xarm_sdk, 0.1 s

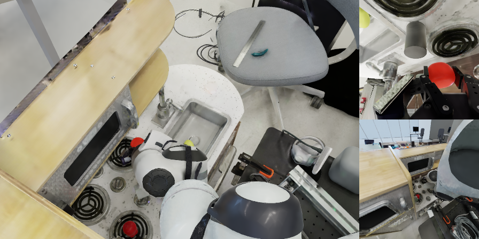R 668 5 99, 55 -37 -75, 56 83 -1, 43. Camera 306 308 1054, 28 -42 -86, -83 -56 0
arm.set_servo_cartesian([668.4, 5.5, 99.4, -179.6, 41.4, 146.2])
arm.set_gripper_position(429)

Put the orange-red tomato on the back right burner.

arm.set_servo_cartesian([688.7, 24.2, 81.4, -180.0, 42.0, 147.0])
arm.set_gripper_position(30)
